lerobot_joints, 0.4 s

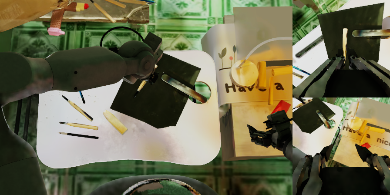R joints 26 -24 -86 135 72 -31 4, 315 -332 141, 54 21 -82, 35 -94 -1, 69. L joints -38 -74 96 -88 -139 36 -33, 495 -2 57, 15 -10 -98, -58 -81 0, 12. Camera 119 16 1220, 25 -1 -97, -4 -100 0
{"right_j1.pos": 25.8, "right_j2.pos": -24.4, "right_j3.pos": -85.9, "right_j4.pos": 134.5, "right_j5.pos": 71.9, "right_j6.pos": -31.1, "right_j7.pos": 3.8, "right_grip.pos": 75, "left_j1.pos": -38.1, "left_j2.pos": -73.9, "left_j3.pos": 95.9, "left_j4.pos": -87.6, "left_j5.pos": -138.9, "left_j6.pos": 35.7, "left_j7.pos": -33.2, "left_grip.pos": 13}

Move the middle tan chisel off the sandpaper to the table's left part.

{"right_j1.pos": 25.8, "right_j2.pos": -24.4, "right_j3.pos": -85.9, "right_j4.pos": 134.5, "right_j5.pos": 71.9, "right_j6.pos": -31.1, "right_j7.pos": 3.8, "right_grip.pos": 76, "left_j1.pos": -42.0, "left_j2.pos": -61.7, "left_j3.pos": 100.8, "left_j4.pos": -97.0, "left_j5.pos": -137.5, "left_j6.pos": 31.7, "left_j7.pos": -33.0, "left_grip.pos": 0}
